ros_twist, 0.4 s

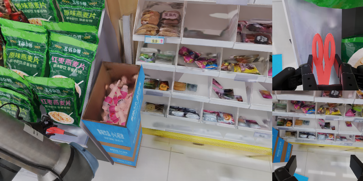R 369 -332 576, 49 2 -87, 2 -100 -1, 88. L 335 504 43, 40 -12 -91, 90 -15 41, 37. Camera 69 3 900, 52 12 -84, 13 -99 -6

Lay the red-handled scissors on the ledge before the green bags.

right_twist: {linear: {x: 0.000, y: 0.000, z: 0.000}, angular: {x: 0.00, y: 0.00, z: 0.00}}
right_gripper: {position: 0.088}
left_twist: {linear: {x: 0.001, y: 0.000, z: -0.023}, angular: {x: 0.00, y: 0.00, z: 0.00}}
left_gripper: {position: 0.000}
